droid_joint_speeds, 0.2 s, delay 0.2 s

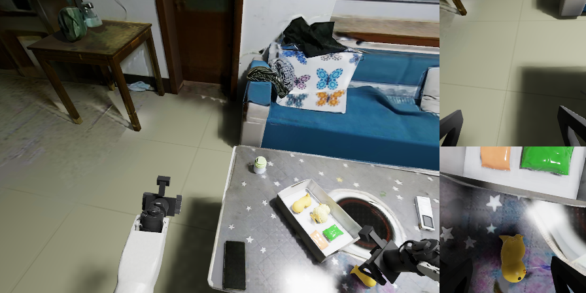R joints 7 -78 36 108 -53 -38 7, 376 -412 100, 23 18 -96, 60 -80 0, 72. L joints -5 8 -1 -97 -1 41 0, 596 275 115, 77 7 -64, -3 -99 -15, 89. Torso joints -205. Base. Camera 158 61 856, 69 1 -72, 1 -100 0

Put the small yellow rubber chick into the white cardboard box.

[0.02, -0.04, 0.02, -0.01, 0.05, 0.01, 0.02, 0.20, 0.00, 0.00, 0.00, 0.00, 0.00, 0.00, 0.00, 0.00, 0.000, 0.000, 0.000, 0.00]
